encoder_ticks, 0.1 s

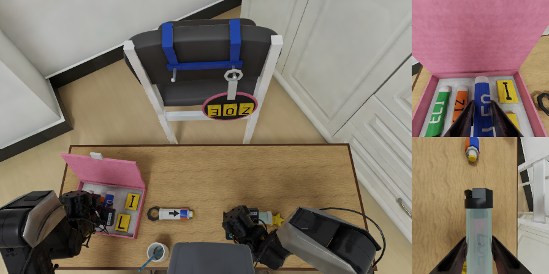R joints 48 119 -40 -27 -34 -55, 286 -103 387, 50 2 -87, 87 2 50, 32. L joints 3 116 -16 -60 -7 10, 320 338 374, 53 -6 -85, -14 -99 -1, 23. Camera 160 -1 1276, 41 3 -91, 2 -100 -2
2600,3401,1588,1743,1659,1420,32,2077,3371,1865,1368,1973,2160,23

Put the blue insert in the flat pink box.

2600,3401,1588,1743,1659,1420,16,2094,3386,1861,1370,1957,2165,9
